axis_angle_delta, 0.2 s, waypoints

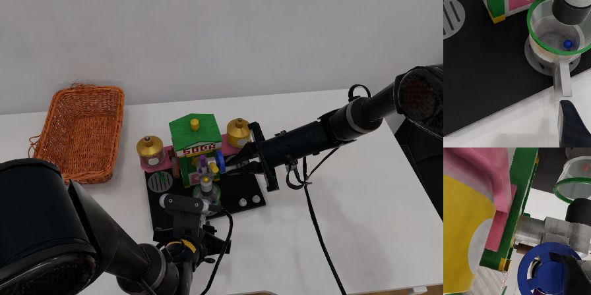R 371 -69 139, 5 86 -51, -93 -15 -34, 11. L 278 12 71, 67 -20 -71, -28 -96 0, 21. Camera 8 -5 695, 60 -7 -80, -11 -99 0

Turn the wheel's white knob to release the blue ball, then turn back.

right position: 0.9 0.1 -0.7; rotation: -0.95 0.28 -0.13 1.3; gripper: 0.5
left position: 0.0 0.0 0.0; rotation: 0.33 0.08 0.94 0.3; gripper: 2.2
